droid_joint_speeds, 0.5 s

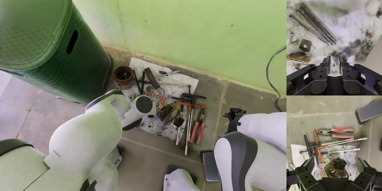R joints -1 -41 1 -153 0 113 45, 335 -228 335, 3 0 -100, -100 0 -3, 85. L joints 0 -2 -15 -168 23 160 -13, 292 157 59, -4 16 -99, -93 -35 -2, 17. Camera 231 80 921, 20 7 -98, 34 -94 0

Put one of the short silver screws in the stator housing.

[0.00, 0.00, 0.00, 0.00, 0.00, 0.00, 0.00, 0.00, 0.05, 0.12, 0.01, 0.04, 0.23, 0.06, -0.17, 0.80]
